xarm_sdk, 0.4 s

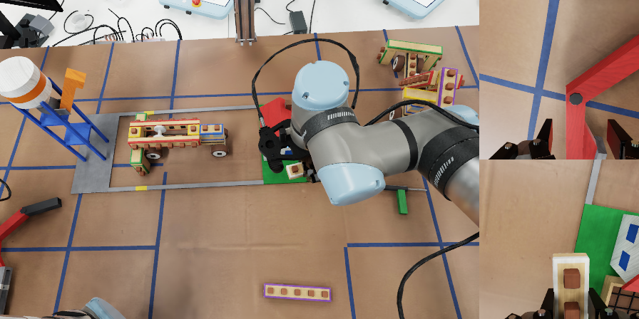R 468 -138 159, 2 -8 -100, 97 23 0, 31. L 328 668 80, -23 3 -97, 21 -97 -8, 54. Camera 192 -19 828, 41 5 -91, 0 -100 -5
right.set_servo_cartesian([468.2, -138.4, 159.4, 179.9, 4.6, 103.2])
right.set_gripper_position(302)
left.set_servo_cartesian([328.3, 667.7, 79.8, -175.1, 12.6, 13.4])
left.set_gripper_position(520)

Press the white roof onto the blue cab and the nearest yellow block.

right.set_servo_cartesian([487.5, -102.8, 179.9, 179.9, 4.6, 101.6])
right.set_gripper_position(0)
left.set_servo_cartesian([328.3, 667.8, 79.9, -175.1, 12.6, 13.4])
